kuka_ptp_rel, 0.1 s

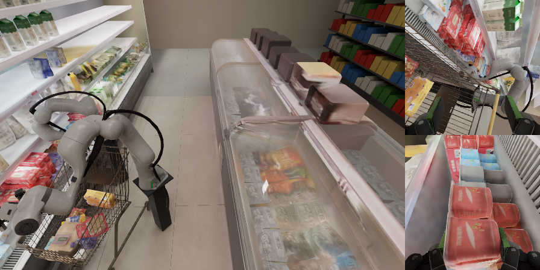R joints -16 70 13 -128 -84 82 -70, 197 -632 100, -26 -96 -4, 2 4 -100, 68. L joints -5 17 23 -103 -66 85 36, 594 316 554, 0 -91 -42, -1 -42 91, 88. Camera 408 1348 1426, -57 -54 -62, -69 72 0

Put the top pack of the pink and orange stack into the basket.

R: PTP_REL {A1 0.02, A2 -0.81, A3 0.57, A4 -0.47, A5 0.49, A6 -0.30, A7 -0.16}
R: GRIP(56.2)
